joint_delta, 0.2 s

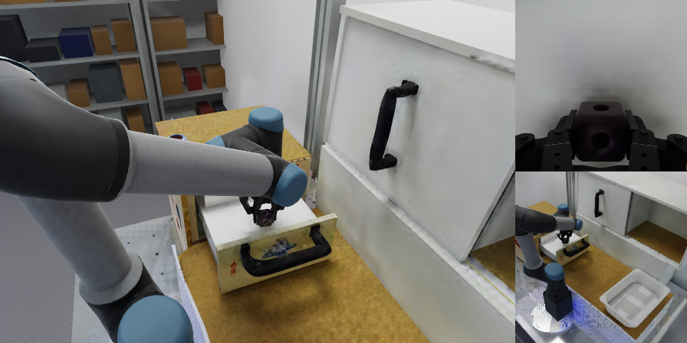R joints -159 -98 128 -120 -90 -58, 308 262 158, 0 0 -100, 98 -18 0, 32. Camera 40 -358 768, 30 77 -57, 93 -37 0

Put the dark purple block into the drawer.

R501508508486500501468
